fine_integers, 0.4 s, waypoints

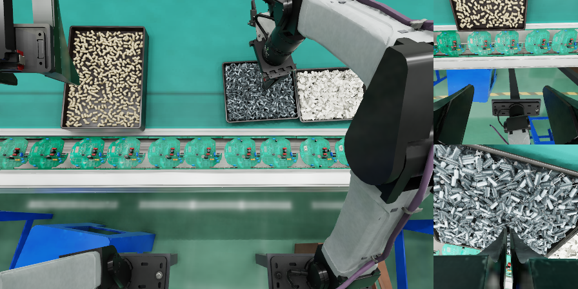R 438 -122 83, 32 11 -94, 31 -95 0, 4. L 271 250 308, 46 -2 -89, -1 -100 1, 87. Camera 55 6 558, 41 0 -91, 0 -100 0
43822,-12203,8309,-30039,-4716,-5164,370,27150,25034,30752,30391,-169,7402,8700

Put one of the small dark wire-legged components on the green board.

42499,-11819,13665,-30043,-4712,-5152,118,27144,25032,30760,30389,-171,7405,8700
